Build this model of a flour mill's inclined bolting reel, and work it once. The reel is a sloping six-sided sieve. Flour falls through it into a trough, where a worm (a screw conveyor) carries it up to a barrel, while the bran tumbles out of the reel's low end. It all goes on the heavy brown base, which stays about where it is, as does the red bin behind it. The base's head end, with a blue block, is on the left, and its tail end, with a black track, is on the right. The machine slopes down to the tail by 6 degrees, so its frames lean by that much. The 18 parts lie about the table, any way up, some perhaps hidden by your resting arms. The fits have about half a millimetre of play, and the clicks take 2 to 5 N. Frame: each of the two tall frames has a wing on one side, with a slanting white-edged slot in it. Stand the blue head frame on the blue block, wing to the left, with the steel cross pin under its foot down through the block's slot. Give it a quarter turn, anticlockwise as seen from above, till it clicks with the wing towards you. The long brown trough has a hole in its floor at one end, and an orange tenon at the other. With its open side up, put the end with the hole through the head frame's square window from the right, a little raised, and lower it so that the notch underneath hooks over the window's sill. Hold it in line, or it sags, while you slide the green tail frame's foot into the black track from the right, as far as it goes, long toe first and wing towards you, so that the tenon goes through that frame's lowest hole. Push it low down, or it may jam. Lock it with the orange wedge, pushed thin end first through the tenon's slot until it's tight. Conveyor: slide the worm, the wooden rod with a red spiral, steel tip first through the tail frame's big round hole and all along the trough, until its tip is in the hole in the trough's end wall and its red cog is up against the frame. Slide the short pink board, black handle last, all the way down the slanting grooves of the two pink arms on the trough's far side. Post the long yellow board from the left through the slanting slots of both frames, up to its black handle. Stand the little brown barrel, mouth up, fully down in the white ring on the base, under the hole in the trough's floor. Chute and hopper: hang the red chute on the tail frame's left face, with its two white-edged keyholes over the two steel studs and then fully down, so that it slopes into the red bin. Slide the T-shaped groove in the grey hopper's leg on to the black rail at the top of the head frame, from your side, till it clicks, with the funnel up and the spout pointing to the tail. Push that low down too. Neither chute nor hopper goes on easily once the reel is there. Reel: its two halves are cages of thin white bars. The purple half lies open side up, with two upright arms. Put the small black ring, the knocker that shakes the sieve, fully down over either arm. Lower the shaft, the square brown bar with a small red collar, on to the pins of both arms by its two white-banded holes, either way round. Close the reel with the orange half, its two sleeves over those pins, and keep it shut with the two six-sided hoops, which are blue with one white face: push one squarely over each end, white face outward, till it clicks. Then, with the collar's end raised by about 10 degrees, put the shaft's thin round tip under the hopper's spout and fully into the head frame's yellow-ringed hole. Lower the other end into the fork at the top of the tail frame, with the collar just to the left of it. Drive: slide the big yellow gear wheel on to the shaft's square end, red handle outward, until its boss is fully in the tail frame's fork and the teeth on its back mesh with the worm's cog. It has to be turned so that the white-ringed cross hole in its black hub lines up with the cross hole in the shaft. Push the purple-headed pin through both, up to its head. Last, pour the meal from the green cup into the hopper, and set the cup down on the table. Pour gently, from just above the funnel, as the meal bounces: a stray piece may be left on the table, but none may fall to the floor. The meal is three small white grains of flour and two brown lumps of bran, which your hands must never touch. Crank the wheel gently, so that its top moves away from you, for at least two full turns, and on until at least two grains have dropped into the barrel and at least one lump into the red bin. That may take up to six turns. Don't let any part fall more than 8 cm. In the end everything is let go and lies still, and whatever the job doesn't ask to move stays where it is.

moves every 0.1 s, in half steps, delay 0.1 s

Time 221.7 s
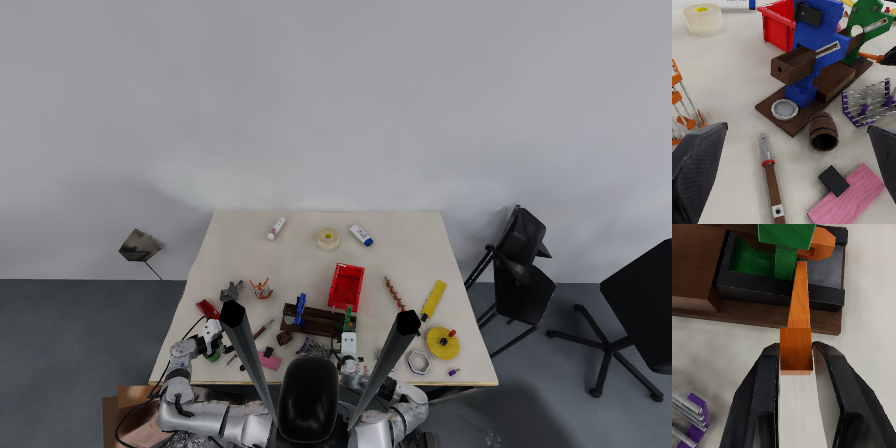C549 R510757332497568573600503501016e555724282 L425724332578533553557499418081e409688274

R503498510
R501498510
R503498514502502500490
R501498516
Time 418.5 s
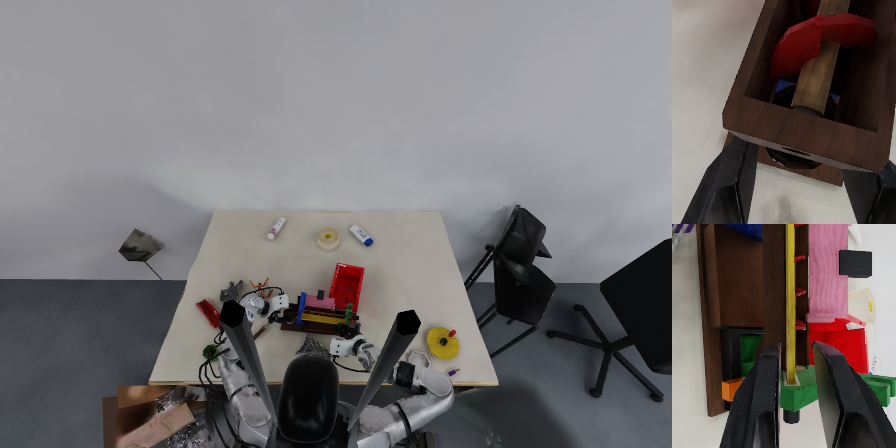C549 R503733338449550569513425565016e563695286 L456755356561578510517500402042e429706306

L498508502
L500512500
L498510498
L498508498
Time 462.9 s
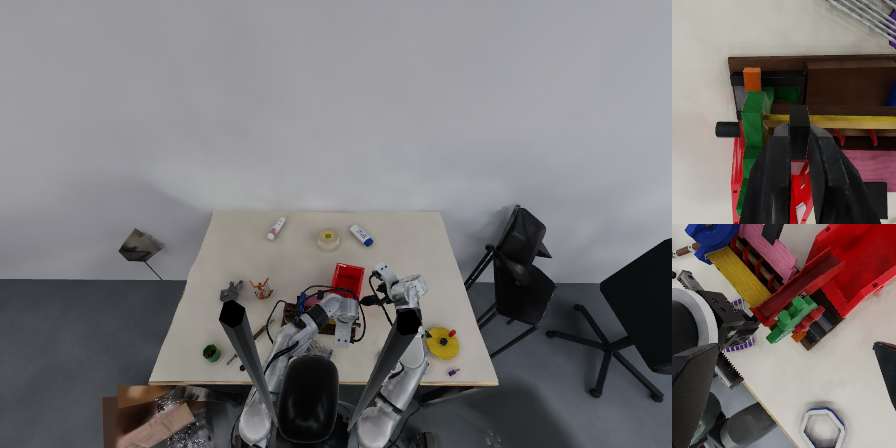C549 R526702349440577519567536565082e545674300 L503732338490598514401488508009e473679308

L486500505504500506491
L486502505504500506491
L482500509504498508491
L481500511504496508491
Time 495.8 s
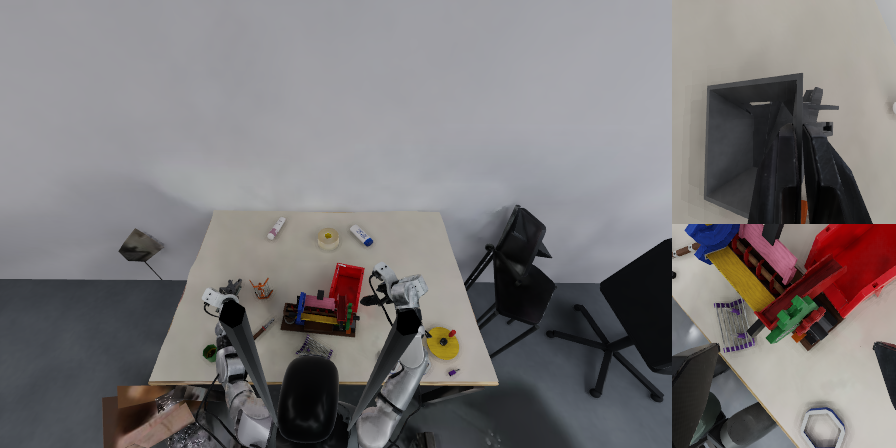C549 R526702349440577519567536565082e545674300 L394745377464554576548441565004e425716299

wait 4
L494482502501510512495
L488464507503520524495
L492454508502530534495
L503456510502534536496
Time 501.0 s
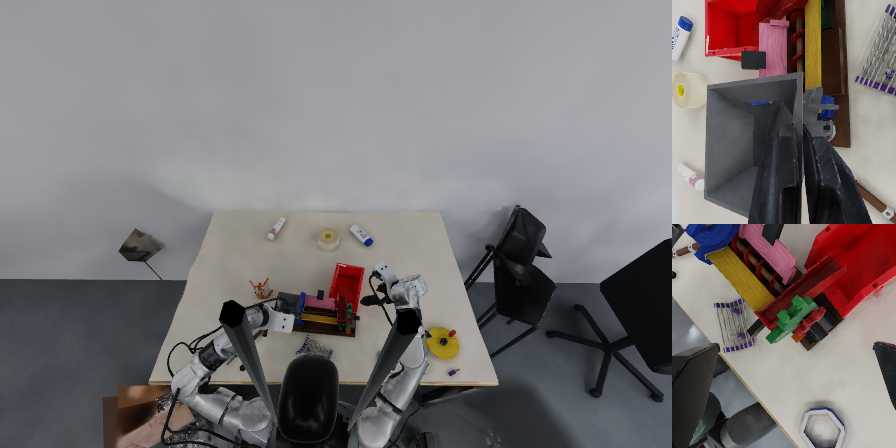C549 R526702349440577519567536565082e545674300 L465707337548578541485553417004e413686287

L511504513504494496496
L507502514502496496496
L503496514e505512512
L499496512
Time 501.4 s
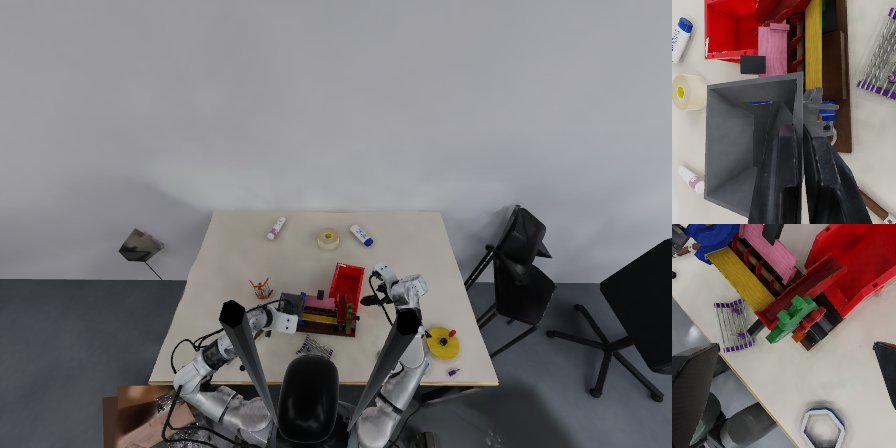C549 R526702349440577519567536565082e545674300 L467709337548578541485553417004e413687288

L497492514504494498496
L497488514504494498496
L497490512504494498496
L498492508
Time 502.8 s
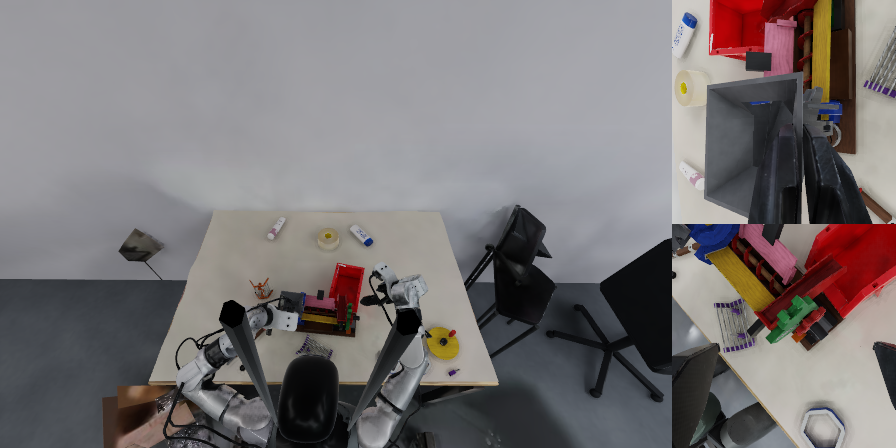C549 R526702349440577519567536565082e545674300 L467709339548576544488555417004e414688290

L504514500
L504514500
L506516500
L504512500
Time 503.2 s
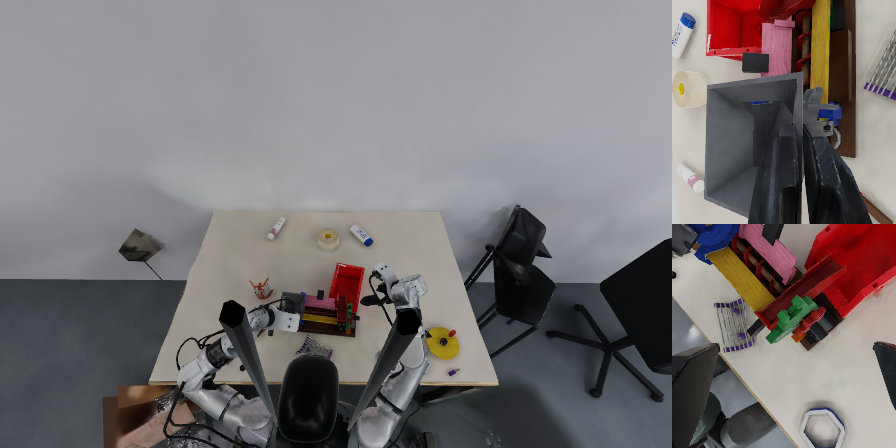C549 R526702349440577519567536565082e545674300 L467711339548576544488555417004e414689290

L502508498
hold
hold
hold
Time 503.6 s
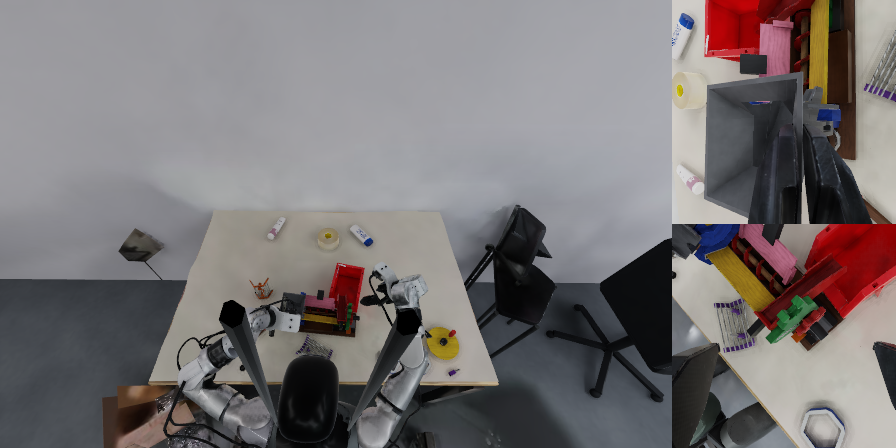C549 R526702349440577519567536565082e545674300 L468712339548576544488555417004e414689290

L500502502
L500502506
L501500510
L501500510
L500500508
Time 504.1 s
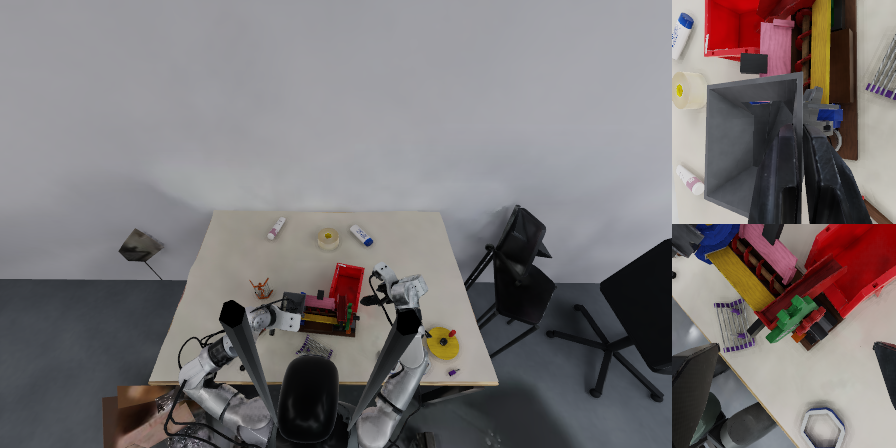C549 R526702349440577519567536565082e545674300 L468712341548576543488555417004e414689291

L500498508
L500498506
L500498508
L500498508
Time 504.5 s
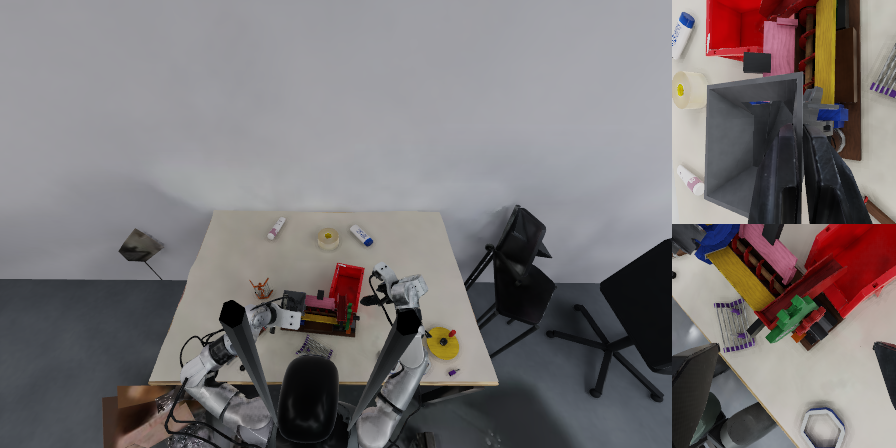C549 R526702349440577519567536565082e545674300 L468712342548576543488555417004e415690292

L501498510
L501498514
L500500500
L500500500500500500496
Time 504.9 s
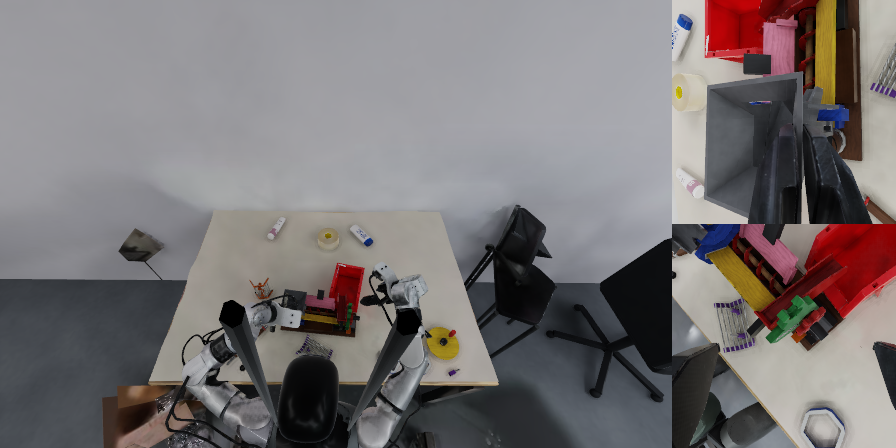C549 R526702349440577519567536565082e545674300 L468712342548577542486554417004e415690293

L500498498
hold
hold
hold
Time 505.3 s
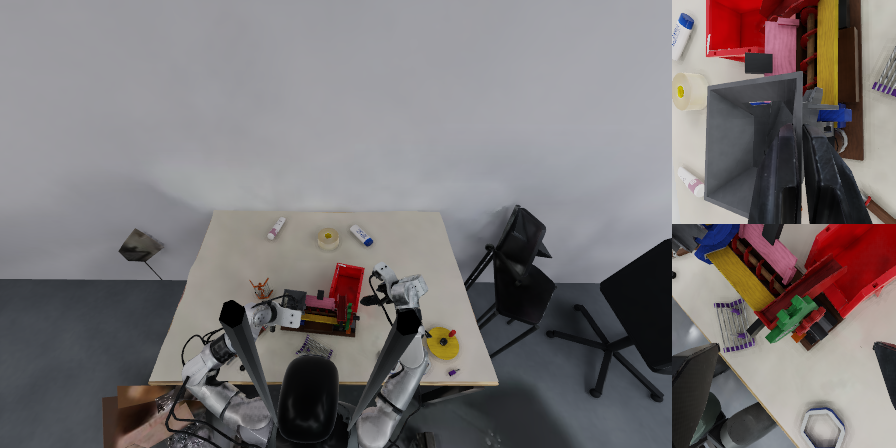C549 R526702349440577519567536565082e545674300 L468712342548577543486554417004e415690292

L500496498500500498496
L498496498502500496496
L498494502504500496496
L498494506504500496496
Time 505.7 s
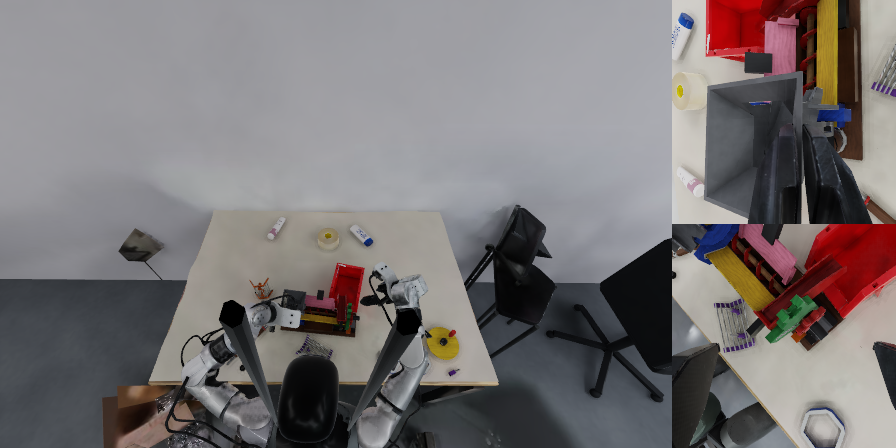C549 R526702349440577519567536565082e545674300 L467712342548576543487554417004e415690292

L501494512
L501496518
L501496516
L501496516
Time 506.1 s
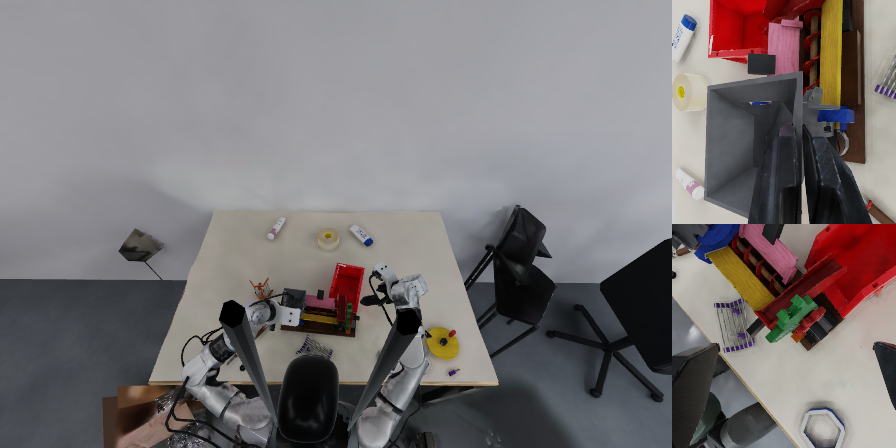C549 R526702349440577519567536565082e545674300 L468712344550576542488554417004e415690293

L501496514
L501496516
L501496514
L500496508
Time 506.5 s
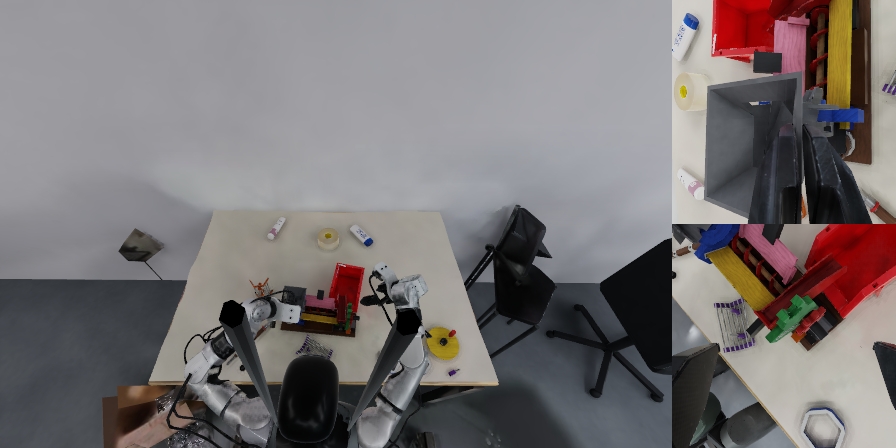C549 R526702349440577519567536565082e545674300 L468712346550576543488554417004e416691294

L500496504
L500496502
L500496502
L500496502
L500496502
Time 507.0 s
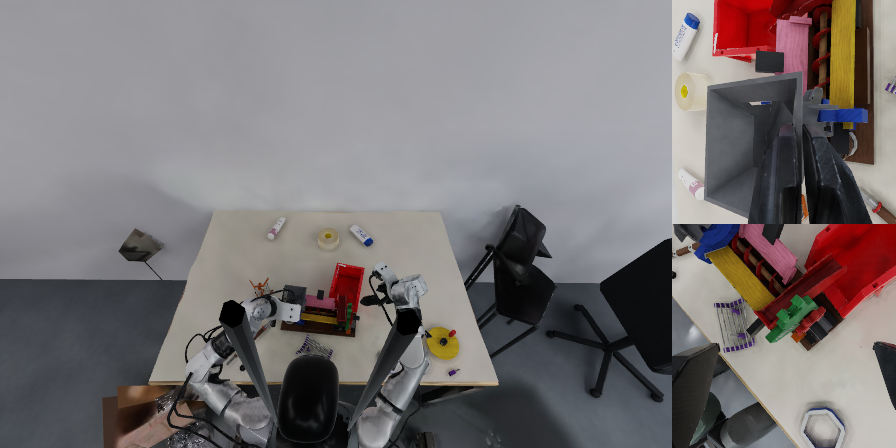C549 R526702349440577519567536565082e545674300 L468712346550576543488555417004e416691294

L500496502
hold
L500496502
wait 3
L502498500
L502498498500500500496
L502498498498500500514
L500498498498500498512
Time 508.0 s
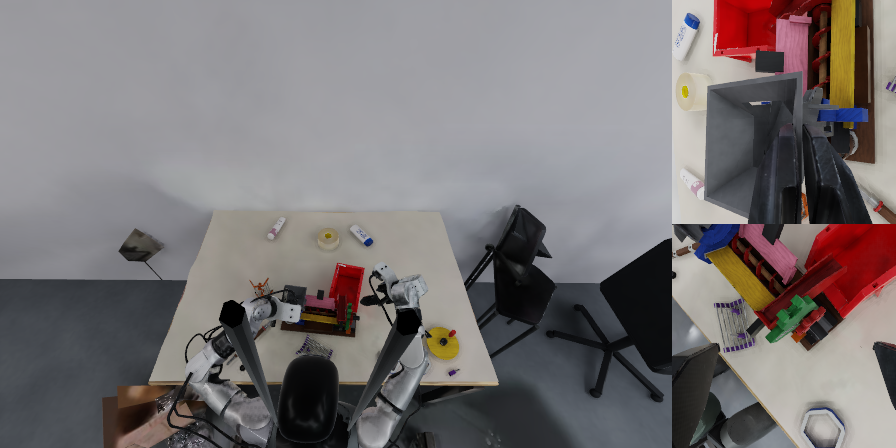C549 R526702349440577519567536565082e545674300 L468711346549576543488555418007e416691294

L500502498498500498509
L500510496
L500512494492502500500
L500512494494502500500
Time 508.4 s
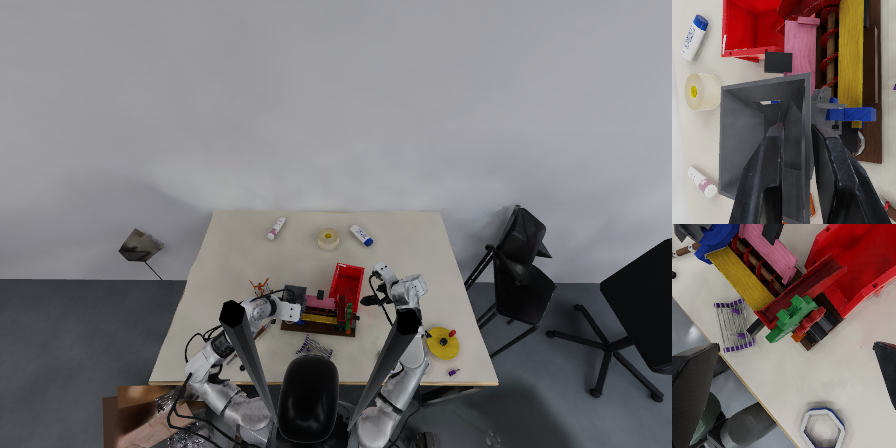C549 R526702349440577519567536565082e545674300 L468710347550575545488557418015e416690294

L500510496
L502506496
hold
hold
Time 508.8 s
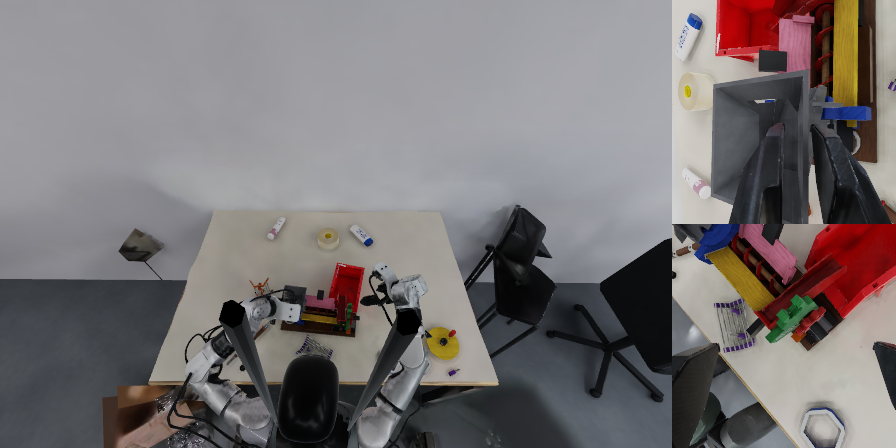C549 R526702349440577519567536565082e545674300 L468711346549575543487555418015e416691294

hold
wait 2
L488486491
L477468481
L471454473
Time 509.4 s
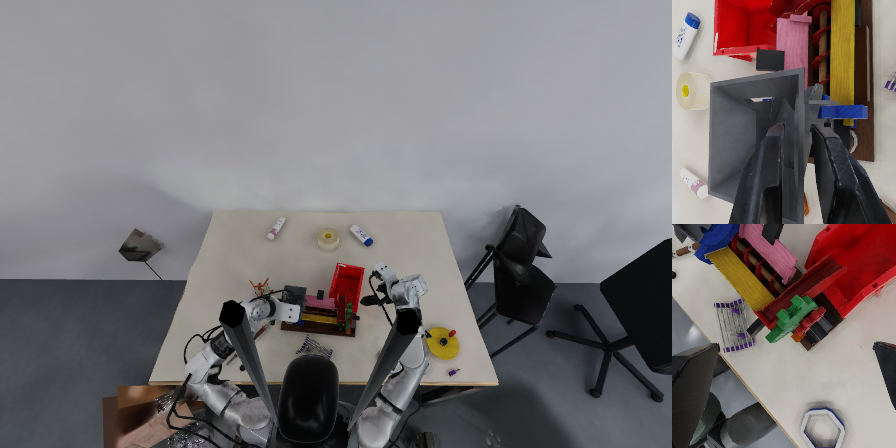C549 R526702349440577519567536565082e545674300 L465710345549576543488554417015e415690293

L474448471
L508456464504504494500
L542460458507506486500
L548474463505504486500
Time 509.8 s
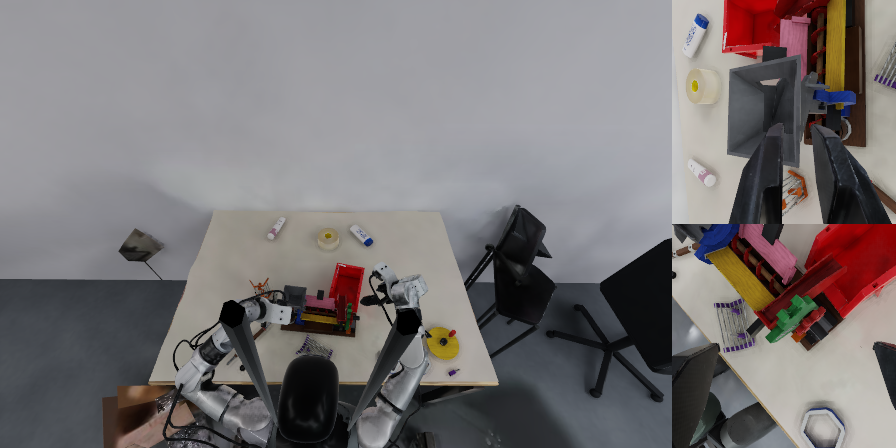C549 R526702349440577519567536565082e545674300 L466702339552573543488557418015e413687289

L546502468511498485484
L551528471515494485484
L552542467515496485495
L537552486515490481500
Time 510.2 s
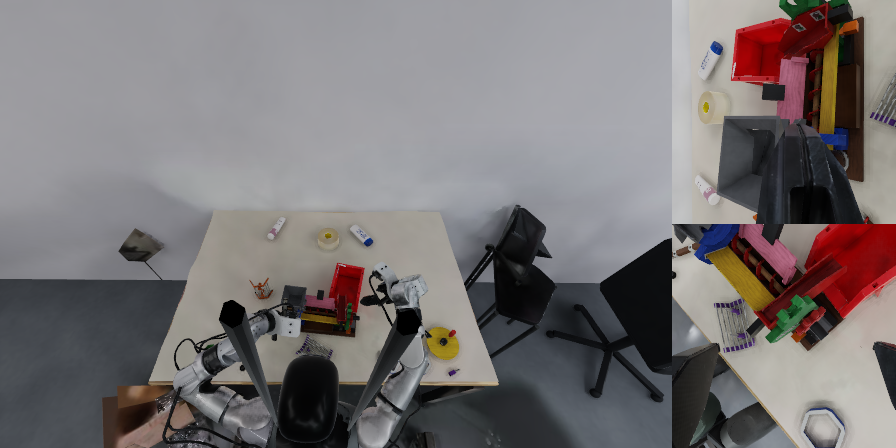C549 R526702349440577519567536565082e545674300 L475705334557565550495564423000e412688287

L520566503515486477500
L509560510513486479500
L507544510515484473500
L501540510514480467500
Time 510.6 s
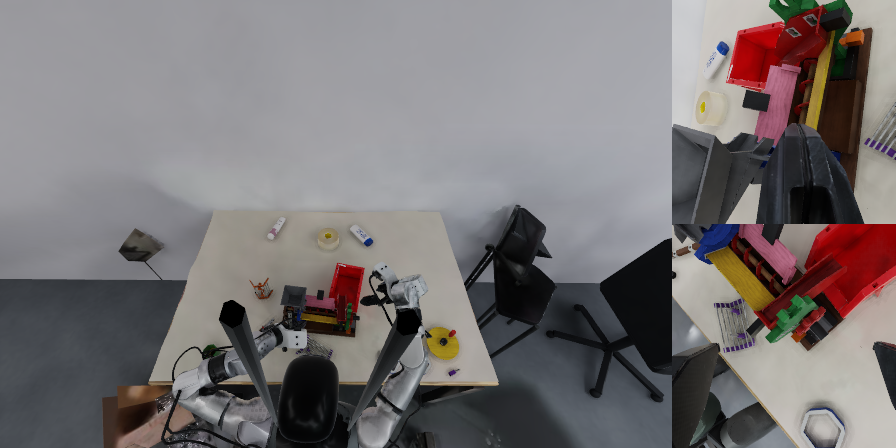C549 R526702349440577519567536565082e545674300 L477716334560554559510568427000e411693284

L492540504508478462500
L490526503510478461500
L486508505510476461500e490520470
L480502507508476464500e493520474
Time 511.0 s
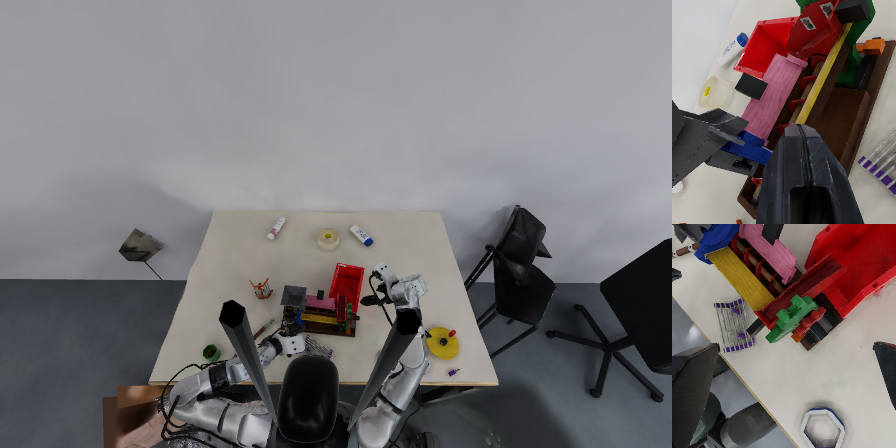C549 R526702349440577519567536565082e545674300 L475725335560540569537563431000e409696279

L473490511508474464500
L469482516512476463500
L465480518512476463500
L463478520512476463500
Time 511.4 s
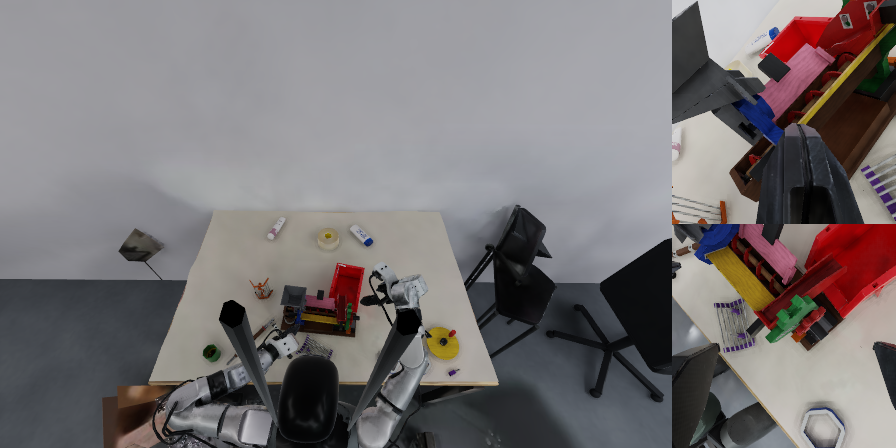C549 R526702349440577519567536565082e545674300 L469725337554526580560554441000e408699275

L463478518512476461500
L465482516512476461500
L469488514512478461500
L475492513510478463500
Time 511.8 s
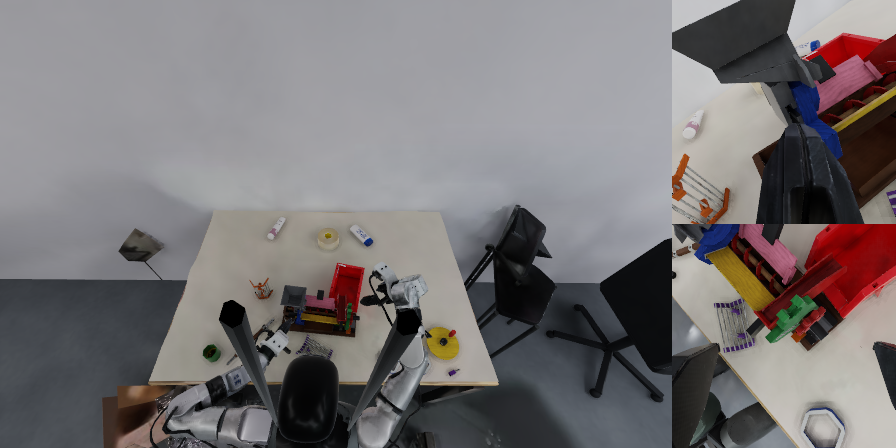C549 R526702349440577519567536565082e545674300 L462722341545509589580541456000e408705272

L487502511508480464500
L498510508506482464500
L512508503504490470500
L518506499503496480500
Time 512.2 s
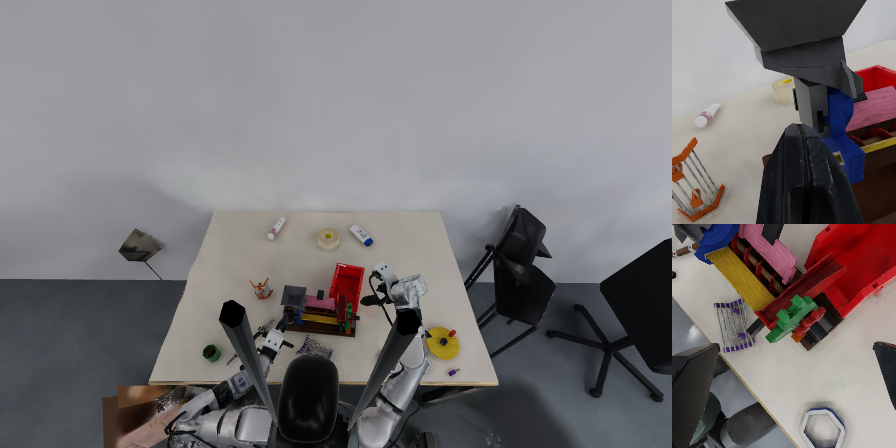C549 R526702349440577519567536565082e545674300 L460722344533496594592522468000e410715271

L522504495503500486500
L522504495503502488500
L524504495503502488500
L524502497503502488500
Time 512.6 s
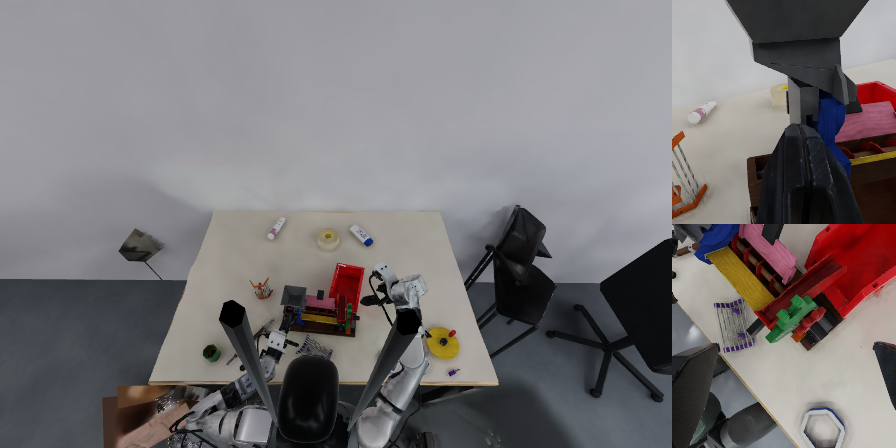C549 R526702349440577519567536565082e545674300 L463723344531492595594514470000e413721271

L518500495502502492500
L512498493
L508498492
L510498491
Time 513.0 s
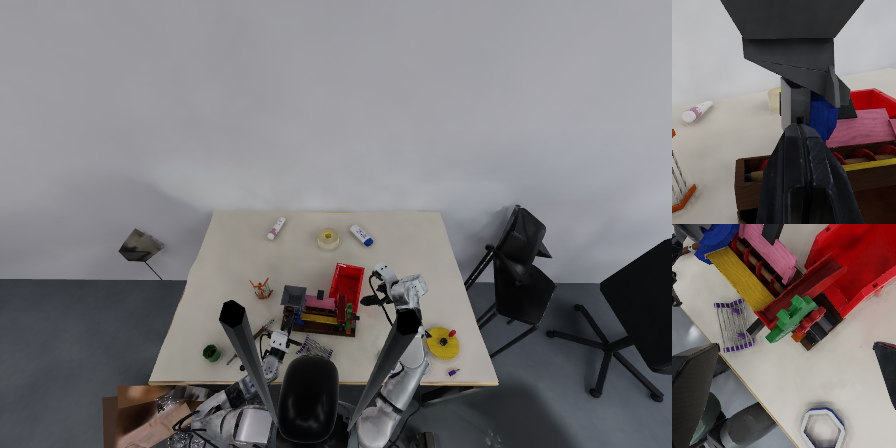C549 R526702349440577519567536565082e545674300 L464723344530491595595511471000e415723272

L510498491
L510496491
L508496494
L504498496
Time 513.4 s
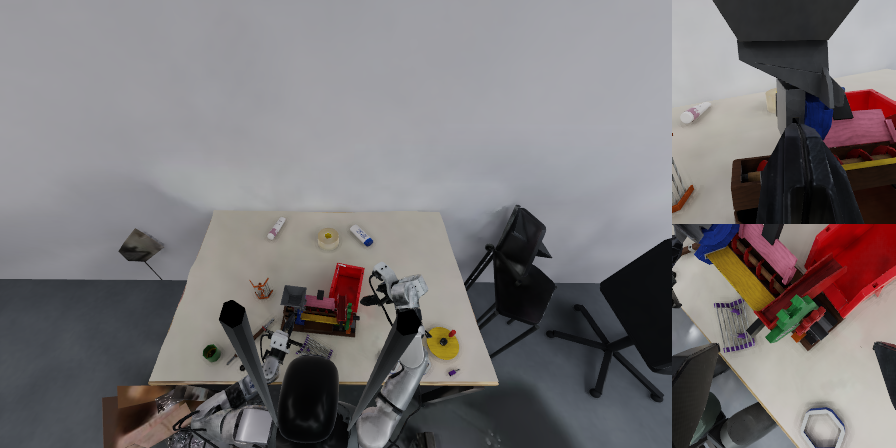C549 R526702349440577519567536565082e545674300 L465723344531490594595511470000e415723272

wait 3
L500502506
L501502512
L501502514
L501502516
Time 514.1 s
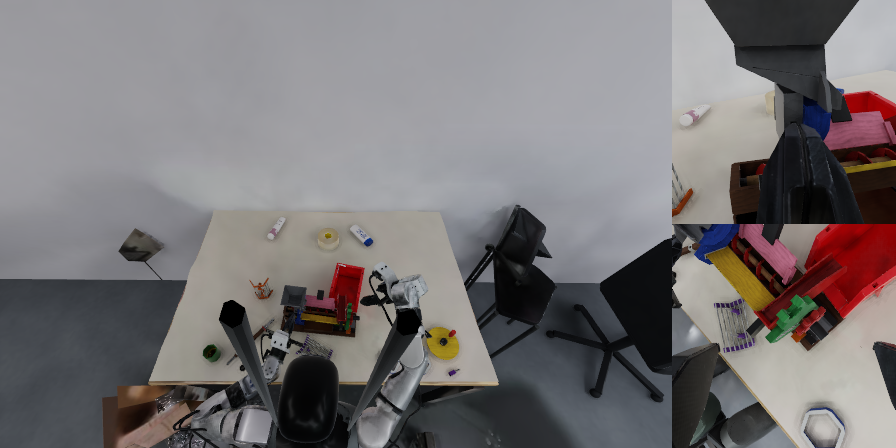C549 R526702349440577519567536565082e545674300 L465723345532490594595512470000e415724272

L501502518
L499502516
L499504516
L499502518
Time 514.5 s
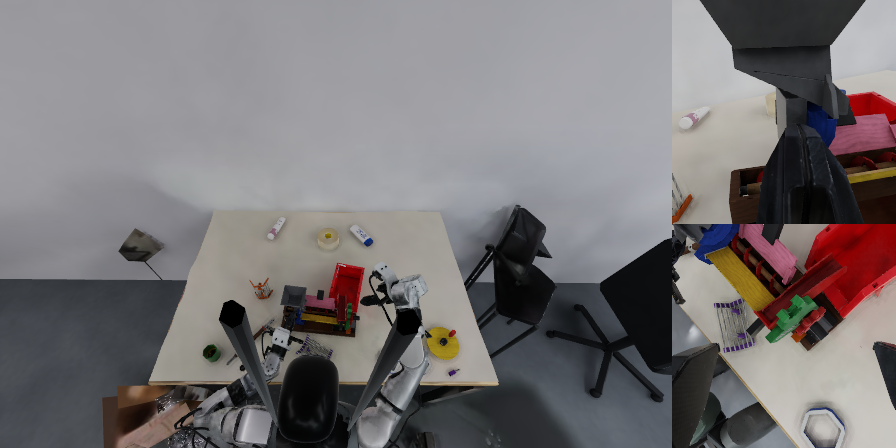C549 R526702349440577519567536565082e545674300 L466723347532490594594512469000e416724274

L501500518
L499502516500498498500
L499502516
L499500514
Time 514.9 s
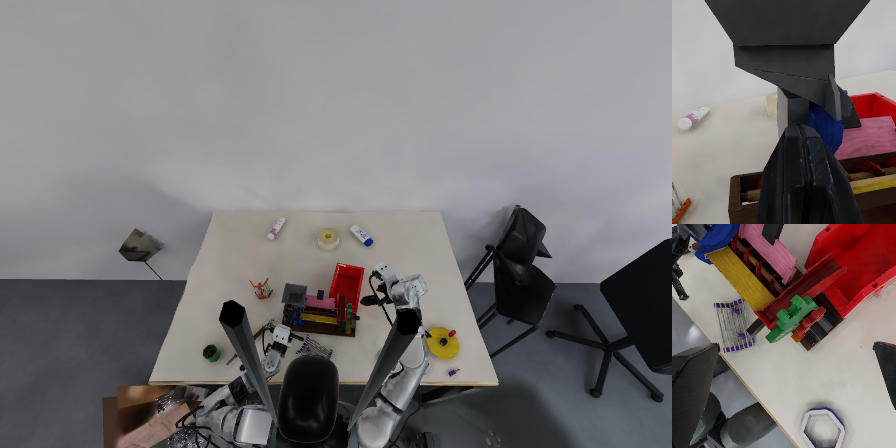C549 R526702349440577519567536565082e545674300 L466723349531490594595512470000e417725275

L499498512
L499500512
L499500512
L499498510
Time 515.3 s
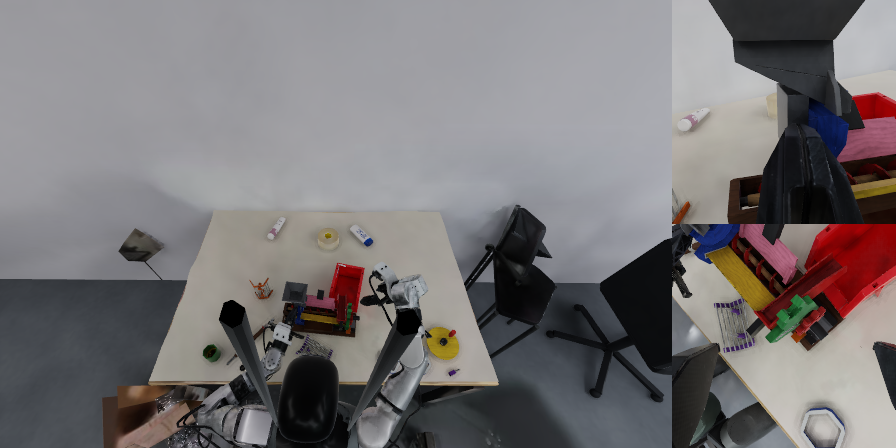C549 R526702349440577519567536565082e545674300 L466723350532489594594513470000e417725276

L498498506
L498498504
L498498504
L498498504
